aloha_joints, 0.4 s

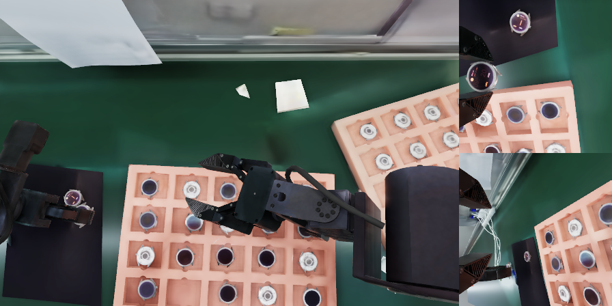R joints -40 -52 87 -129 136 -28 12, 259 45 256, 27 74 -61, -94 34 0, 59. L joints -14 71 -49 -106 96 53 22, 216 299 134, -6 -21 -98, -22 -95 22, 41. Camera 179 5 785, 24 -2 -97, -2 -100 2
[-0.245, 1.230, -0.857, -1.858, 1.675, 0.932, 0.384, 0.40, -0.695, -0.914, 1.514, -2.254, 2.369, -0.496, 0.215, 0.58]

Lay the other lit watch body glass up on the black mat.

[-0.168, 1.279, -0.875, -1.834, 1.592, 0.828, 0.369, 0.29, -0.695, -0.914, 1.514, -2.254, 2.369, -0.496, 0.215, 0.58]
